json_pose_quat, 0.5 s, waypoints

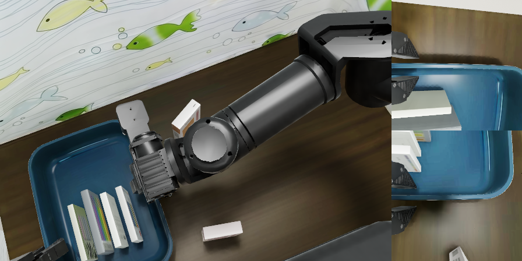R 330 97 50, 13 16 -98, 2 -99 -15, 29. L 273 330 53, 30 -14 -94, 2 -99 15, 29. Camera 159 55 766, 33 -13 -94, -36 -93 0
{"right": {"position": [0.330, 0.097, 0.050], "rotation": [0.078, -0.995, -0.005, -0.064], "gripper": 0.029}, "left": {"position": [0.273, 0.330, 0.053], "rotation": [0.075, 0.985, 0.020, 0.151], "gripper": 0.029}}

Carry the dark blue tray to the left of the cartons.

{"right": {"position": [0.333, 0.071, 0.139], "rotation": [0.080, -0.994, -0.007, -0.067], "gripper": 0.031}, "left": {"position": [0.294, 0.309, 0.129], "rotation": [0.005, 0.984, 0.032, 0.175], "gripper": 0.030}}
